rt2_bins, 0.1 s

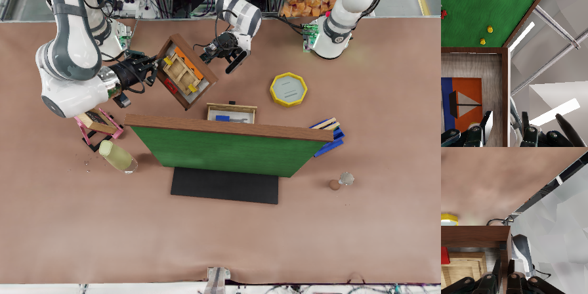R 314 -190 335, -72 57 -41, -69 -64 32, 9. L 302 -35 344, 72 -43 54, -21 61 76, 38. Camera 870 30 1042, -34 -1 -94, 0 100 -2

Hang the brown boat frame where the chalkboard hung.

0 128 128 128 128 128 128 254 130 127 130 128 128 128 140
